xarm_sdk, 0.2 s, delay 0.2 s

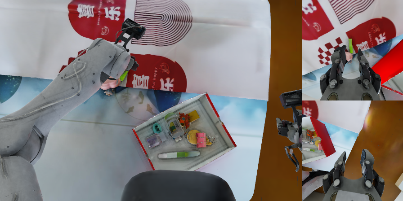R 377 -355 193, 48 15 -87, 29 -96 0, 46. L 545 135 109, 28 -14 -95, -44 -90 0, 31. Camera 189 32 1287, 19 2 -98, 8 -100 0
right.set_servo_cartesian([377.0, -354.9, 192.5, -180.0, -29.9, 17.0])
right.set_gripper_position(325)
left.set_servo_cartesian([544.7, 134.9, 109.1, 180.0, -18.3, -25.8])
left.set_gripper_position(216)

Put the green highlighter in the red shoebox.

right.set_servo_cartesian([377.2, -354.9, 192.5, -180.0, -30.0, 17.0])
right.set_gripper_position(323)
left.set_servo_cartesian([553.8, 141.2, 71.1, 179.6, -17.8, -23.6])
left.set_gripper_position(213)
